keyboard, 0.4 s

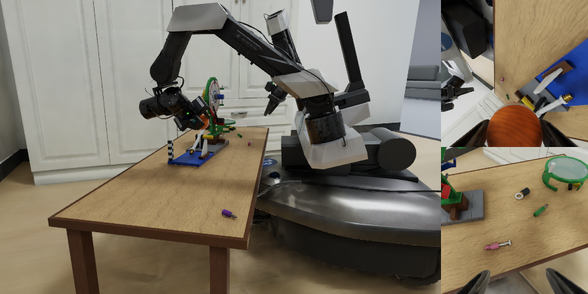R 206 161 1214, -44 87 22, 45 0 89, 58. L -63 152 912, 36 48 80, -74 67 -7, 50. Camera 600, 0 25 97, 100 0 0

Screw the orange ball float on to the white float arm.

R> x1 L> a35 f4 s8 q6 l6 x41
